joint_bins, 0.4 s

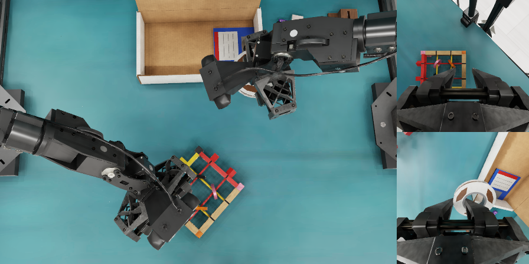R joints -11 7 24 -1 61 -26, 64 -126 90, 1 -3 -100, 96 29 0, 25. L joints -16 11 28 -39 25 59, -175 47 75, -39 -41 -82, -73 68 0, 41. Camera -166 4 766, 21 0 -98, -2 -100 0

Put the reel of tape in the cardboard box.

113 145 107 129 132 147 0 128 128 128 128 128 128 164
